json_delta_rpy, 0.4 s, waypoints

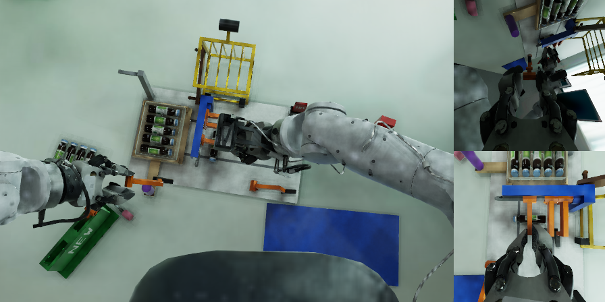R 437 0 44, 10 71 -70, 99 -14 0, 7. L 335 193 169, 18 -63 -76, 93 -15 34, 22. Camera 183 5 1028, 24 0 -97, 0 -100 0

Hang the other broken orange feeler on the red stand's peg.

{"right": {"position": {"x": -69.4, "y": 10.6, "z": 0.9}, "rotation": {"roll": 0.0, "pitch": 0.0, "yaw": 0.2}, "grip": 0.00}, "left": {"position": {"x": 0.1, "y": 0.0, "z": -0.2}, "rotation": {"roll": 0.0, "pitch": 0.1, "yaw": 0.0}, "grip": 0.07}}
